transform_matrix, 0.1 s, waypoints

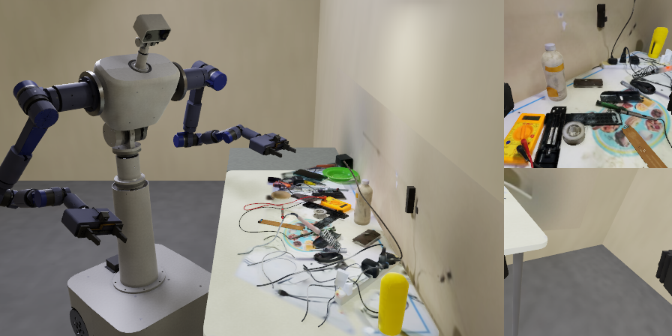R 588 -441 205, 98 -2 -19, 5 -95 32, 82. L 526 419 251, 99 -2 -16, -1 -100 1, 82. Base. Camera 1687 -997 849, -65 68 -34, 72 69 0
right matrix: 0.187 0.045 0.981 0.588 0.321 -0.947 -0.017 -0.441 0.929 0.318 -0.191 0.205; gripper: 0.082
left matrix: 0.156 -0.015 0.988 0.526 0.010 -1.000 -0.017 0.419 0.988 0.013 -0.156 0.251; gripper: 0.082
base: 0.000 0.000 0.000

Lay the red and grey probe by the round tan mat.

right matrix: 0.186 0.046 0.981 0.587 0.321 -0.947 -0.017 -0.441 0.928 0.319 -0.191 0.205
left matrix: 0.155 -0.013 0.988 0.526 0.010 -1.000 -0.015 0.420 0.988 0.012 -0.155 0.252
base: 0.014 0.000 -0.024
